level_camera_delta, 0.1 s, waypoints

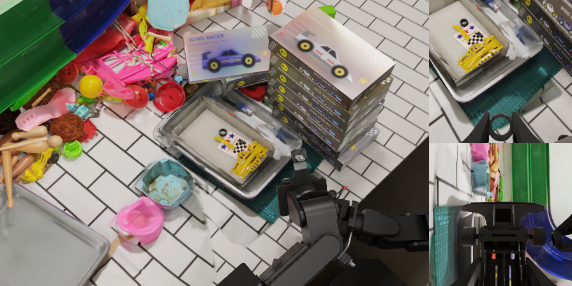R 223 1064 446, -95 0 30, 0 -100 0, 36. L 165 982 480, -14 68 72, 98 0 20, 19. Camera 1151, 0 86 51, 100 0 0

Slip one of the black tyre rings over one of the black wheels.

R499499500500500499464 L524499464504507502496
